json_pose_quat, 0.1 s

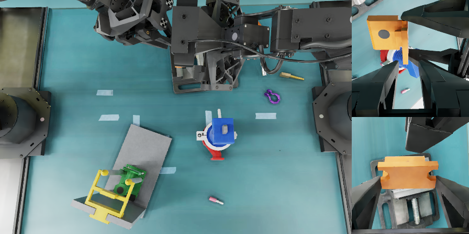R 91 -24 245, 34 50 -80, 93 -6 35, 56. L 87 22 289, -5 -67 -74, -29 -69 66, 21. Camera -142 2 673, 23 2 -97, -1 -100 -2
{"right": {"position": [0.091, -0.024, 0.245], "rotation": [0.054, -0.659, -0.682, -0.312], "gripper": 0.056}, "left": {"position": [0.087, 0.022, 0.289], "rotation": [0.362, 0.920, -0.148, 0.029], "gripper": 0.021}}

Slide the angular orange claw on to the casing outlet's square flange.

{"right": {"position": [0.091, -0.023, 0.246], "gripper": 0.044}, "left": {"position": [0.089, 0.022, 0.288], "rotation": [0.359, 0.922, -0.144, 0.031]}}
